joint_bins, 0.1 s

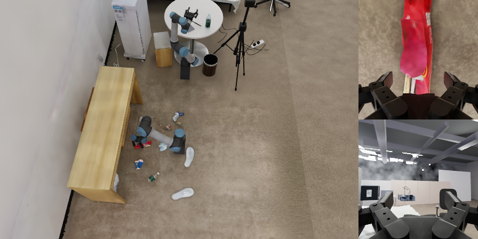R joints -131 -58 -36 -247 -112 -174, -67 -614 1212, -30 -91 30, -95 32 2, 85. L joints 167 -30 110 -157 -98 -33, 493 586 46, -24 -9 -97, 35 -94 0, 85. Camera -81 1750 3136, 3 -45 -89, -100 -7 0

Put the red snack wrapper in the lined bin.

128 128 128 128 128 128 254 128 129 128 127 128 128 255
